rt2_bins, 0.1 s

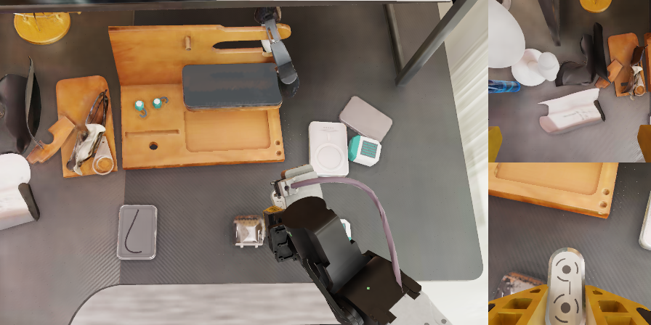R 208 -161 76, 65 20 -73, 29 -96 0, 21. L 271 324 314, 47 0 -88, 3 -100 1, 94. Camera 2 -4 870, 33 -12 -94, -3 -99 11

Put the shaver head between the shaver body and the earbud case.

0 124 128 120 128 126 120 212 128 128 128 128 128 128 0
